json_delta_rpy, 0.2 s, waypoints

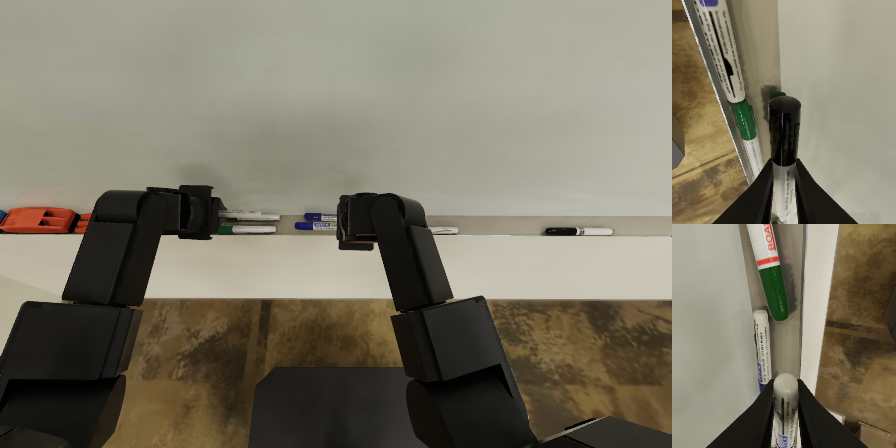R 530 -2 63, 41 12 -90, -91 2 -41, 17. L 558 275 71, 50 -20 -84, 86 -3 52, 16. Base. Camera 218 26 622, 50 0 -87, 0 -100 0

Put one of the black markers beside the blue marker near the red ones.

{"right": {"position": {"x": 8.7, "y": 8.1, "z": -5.0}, "rotation": {"roll": 0.7, "pitch": -0.1, "yaw": 0.2}, "grip": 0.03}, "left": {"position": {"x": 2.3, "y": 37.5, "z": 1.8}, "rotation": {"roll": 0.5, "pitch": -1.5, "yaw": 0.8}, "grip": 0.10}}
